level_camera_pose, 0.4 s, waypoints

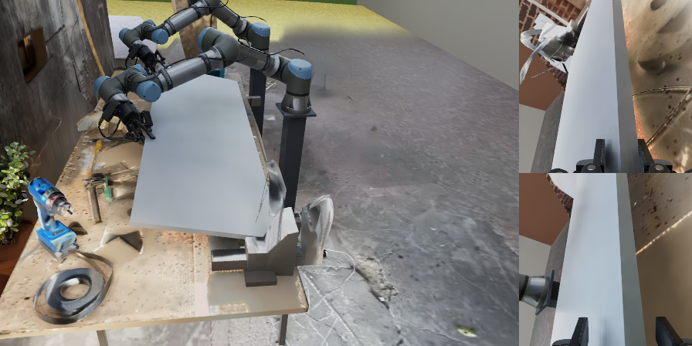R -457 714 2089, 70 44 -56, -58 81 -9, 59. L -354 709 1334, 66 40 -63, -57 82 -8, 28. Camera 804, 3 53 85, 100 -6 0
R386678772570544444442581491059 L411677584566540437443582492028

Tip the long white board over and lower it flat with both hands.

R386677772570544444442581491059 L412676583566540436442581491000
